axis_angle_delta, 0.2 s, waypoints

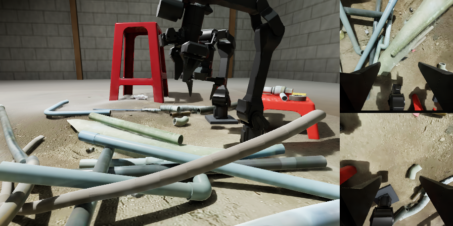R 143 -24 162, 11 -5 -99, 91 -39 12, 84. L 252 238 254, 21 4 -98, 18 -98 0, 85. Camera 310 861 284, -4 -98 -22, -100 4 0

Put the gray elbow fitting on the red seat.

right position: 4.4 -3.5 -2.8; rotation: -0.11 -0.01 -0.99 14.4; gripper: 8.5
left position: 0.0 0.0 0.0; gripper: 8.6
